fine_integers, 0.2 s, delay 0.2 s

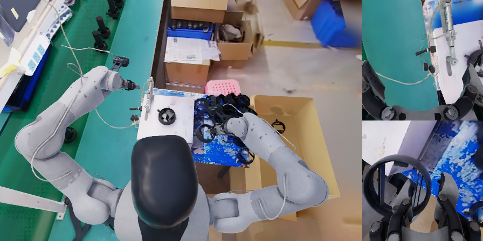R 400 -197 217, 30 45 -84, 50 -83 -26, 26. L 559 249 339, 56 -8 -82, -15 -99 -1, 126. Camera -83 -49 1163, 49 1 -87, 7 -100 3
40000,-19696,21699,-26223,-6269,-5869,2551,55876,24892,33865,29568,-2195,9253,12620

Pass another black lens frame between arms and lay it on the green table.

42442,-9504,24312,-24104,-7711,-5590,0,55876,24893,33866,29568,-2195,9254,12620
